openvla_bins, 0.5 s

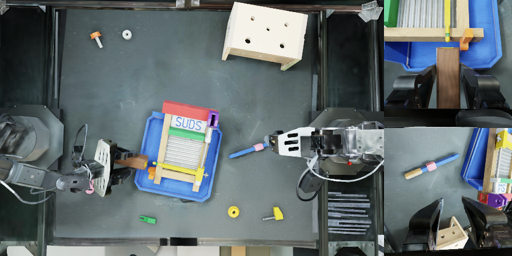R 210 27 705, -40 3 91, -91 5 -40, 32. L -166 94 779, 59 -15 79, -19 93 31, 36. Camera 859, 2 -5 -100

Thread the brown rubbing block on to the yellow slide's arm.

128 128 128 128 128 128 133 130 128 131 128 128 128 0
